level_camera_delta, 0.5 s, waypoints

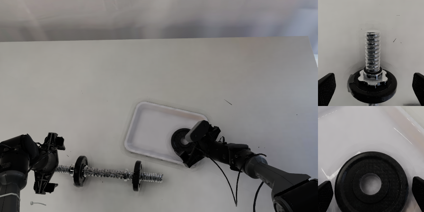R 80 922 326, -56 68 47, 66 3 75, 99. L -317 831 221, 2 99 13, 10 -13 99, 98. Camera 953, -2 89 45, 100 2 0

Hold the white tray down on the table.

R489515507502499499501 L500500500500500500502
